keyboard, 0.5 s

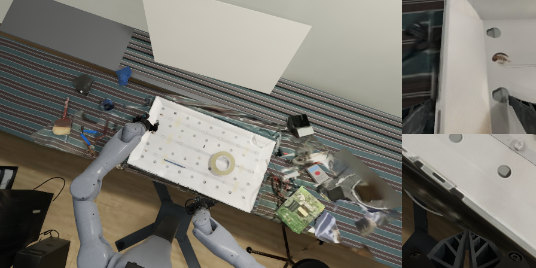R -7 1385 -167, -3 92 39, 97 -7 25, 0. L -291 1395 264, 19 88 45, 93 -1 -37, 78. Camera 1415, 0 99 13, 100 0 0

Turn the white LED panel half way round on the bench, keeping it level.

R> d3 f6 w9 L> a1 r1 x75
